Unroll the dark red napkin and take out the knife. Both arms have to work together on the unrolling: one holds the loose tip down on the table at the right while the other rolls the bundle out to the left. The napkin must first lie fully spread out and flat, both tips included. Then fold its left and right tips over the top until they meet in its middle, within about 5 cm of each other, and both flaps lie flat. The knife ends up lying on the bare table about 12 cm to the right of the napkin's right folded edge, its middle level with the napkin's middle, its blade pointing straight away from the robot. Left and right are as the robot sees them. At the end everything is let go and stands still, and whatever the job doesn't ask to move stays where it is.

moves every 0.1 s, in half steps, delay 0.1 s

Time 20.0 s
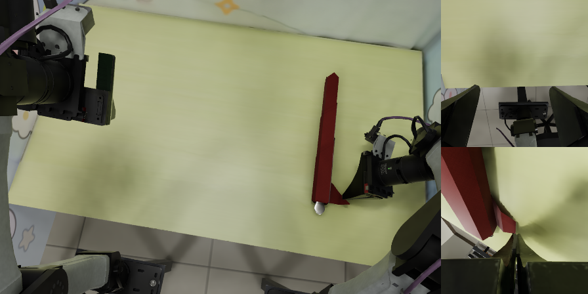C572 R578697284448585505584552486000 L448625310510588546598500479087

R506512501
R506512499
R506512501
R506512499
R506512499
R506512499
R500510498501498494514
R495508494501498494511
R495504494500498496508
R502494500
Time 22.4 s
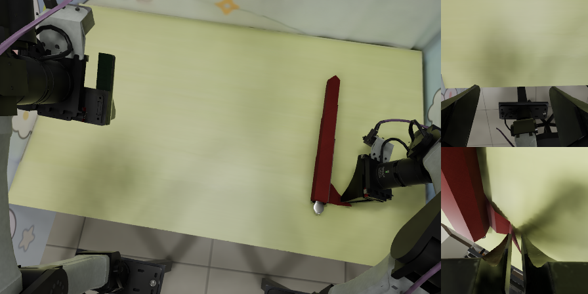C572 R578699283451587504586549487011 L448625310510588546598500479087

R496496504
R498496502
R492498503
R486500503
R486502501
R488502501
R492504499
R494504501
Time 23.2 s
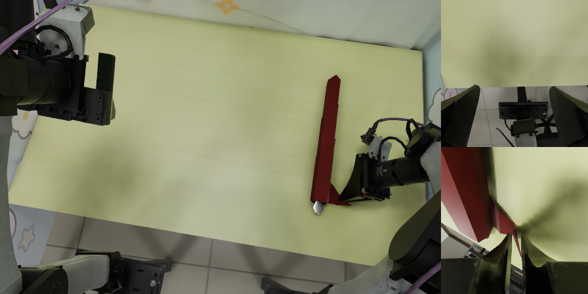C572 R577698283451587504586549487011 L448625310510588546598500479087

R494504501
R494504499
R494504501
R496502500
hold
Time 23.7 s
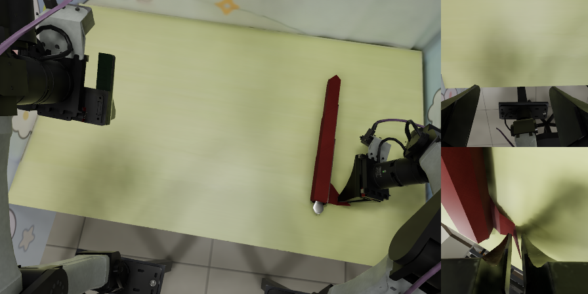C572 R577699283451587505586549487011 L448625310510588546598500479087

hold
hold
hold
hold
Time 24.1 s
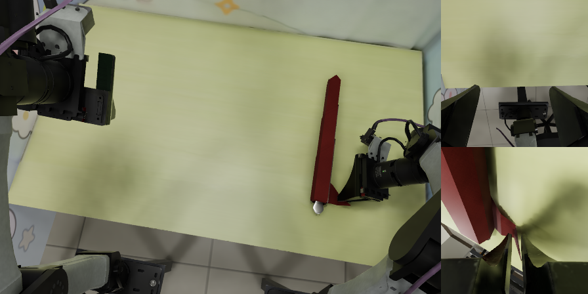C572 R576699283450587505586550487011 L448625310510588546598500479087

R500500498500500500489
R500500498500500500489
hold
hold
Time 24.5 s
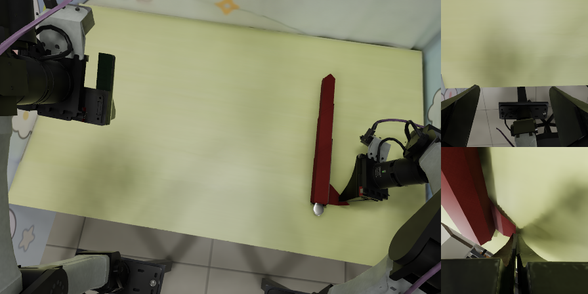C572 R576699283450586505585550487000 L448625310510588546598500479087

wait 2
R508500499
R514500499
R518500498
R522500498
R526498497
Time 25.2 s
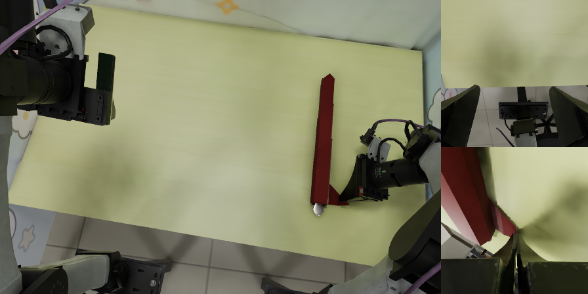C572 R576699283450586505585550487001 L448625310510588546598500479087

R530498497
R532498499
R530500497
R522504496496496502500
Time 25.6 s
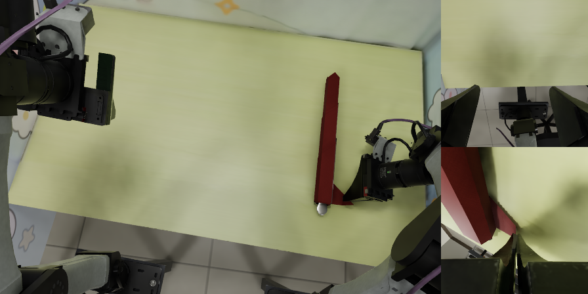C572 R579698283451587507586550487001 L448625310510588546598500479087

R515506492494496503500
R511508491492496503500
R511510491492496503500
R511510491492496503500
